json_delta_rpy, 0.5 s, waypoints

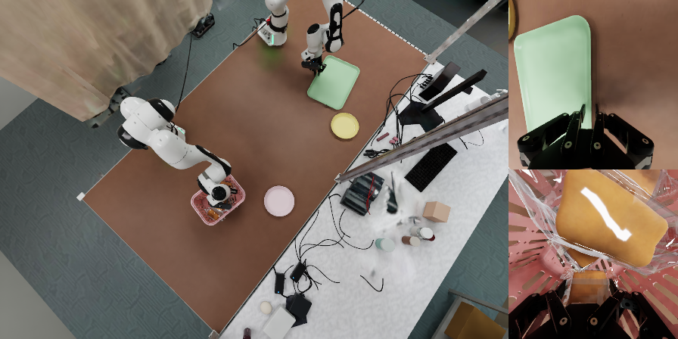R 477 -549 37, -14 8 -99, -83 -56 7, 89. L 402 495 21, 33 7 -94, -92 -20 -34, 26. Camera 724 -554 1405, -14 16 -98, 75 66 0

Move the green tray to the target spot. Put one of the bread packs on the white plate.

{"right": {"position": {"x": -3.6, "y": -2.2, "z": -1.1}, "rotation": {"roll": -0.7, "pitch": -0.9, "yaw": -0.1}}, "left": {"position": {"x": 0.2, "y": 0.0, "z": -1.1}, "rotation": {"roll": -0.1, "pitch": 0.0, "yaw": 0.1}}}
